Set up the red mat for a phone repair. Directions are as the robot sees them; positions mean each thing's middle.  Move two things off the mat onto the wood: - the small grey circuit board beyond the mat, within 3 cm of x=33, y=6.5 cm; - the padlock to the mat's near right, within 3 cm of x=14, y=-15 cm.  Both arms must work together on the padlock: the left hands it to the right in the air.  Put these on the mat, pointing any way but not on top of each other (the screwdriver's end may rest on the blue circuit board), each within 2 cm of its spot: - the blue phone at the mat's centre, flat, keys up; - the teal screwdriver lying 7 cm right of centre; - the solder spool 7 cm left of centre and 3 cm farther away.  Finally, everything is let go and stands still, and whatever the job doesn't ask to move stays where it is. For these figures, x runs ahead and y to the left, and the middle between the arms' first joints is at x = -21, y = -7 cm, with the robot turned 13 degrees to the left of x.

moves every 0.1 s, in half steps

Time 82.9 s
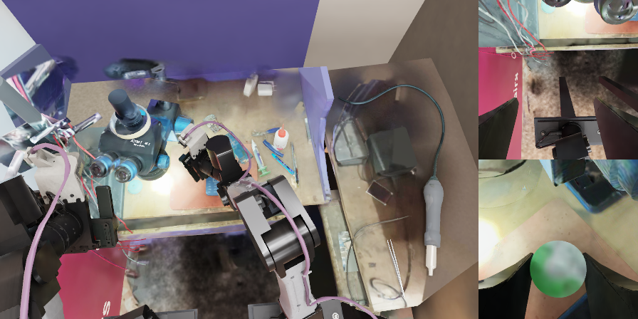C566 R462716352429541557564504577050 L430651292498578562600499504079

R486500499
R486496497
R488492497
R488490497
R490492497
R490492497
R490492497
R490492497
R488492497
R490492497
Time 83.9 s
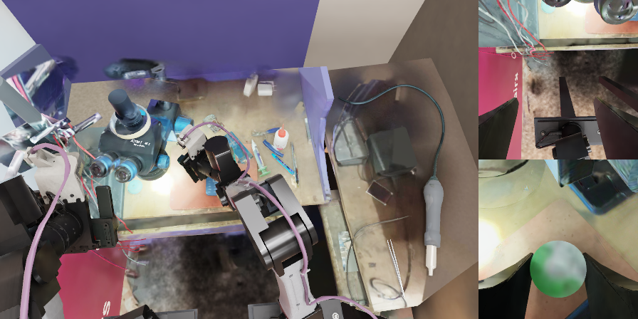C566 R461716352428541556563503578050 L430651292498578562600499504079

R494492500
R498494502
R498494502
R498494500
R498494500
R498496500
R498496500
R498496500
R498496500
R498496500
R498496500
R498496500
hold
R500496500
hold
R500496502500500502514
R500496502500500502514
